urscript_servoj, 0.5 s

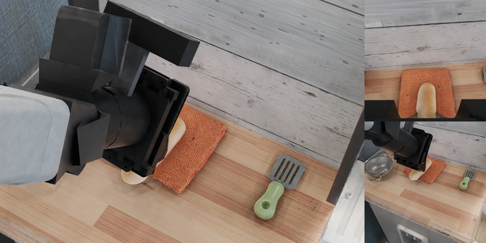R joints 13 87 36 4 13 12, 339 48 33, 70 -7 -71, -8 -100 1, 26. Camera 26 -172 600, 52 29 -81, 49 -87 0
servoj([0.2212, 1.5116, 0.6271, 0.0698, 0.2184, 0.2133])
rq_move(165)

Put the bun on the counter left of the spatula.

servoj([0.2106, 1.4883, 0.6819, -0.0044, 0.2044, 0.1987])
rq_move(185)
